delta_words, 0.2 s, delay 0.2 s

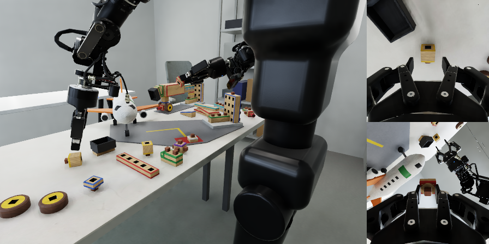R -1 72 763, -92 29 -27, 7 -55 -83, 31. L -307 230 540, -24 97 -9, 36 0 -93, 56. Camera 296, 0 29 96, 100 0 0

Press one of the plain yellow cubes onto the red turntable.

R right 0 tipaway 0 close 31 L left 2 down 21 near 2 tipaway 0 open 2
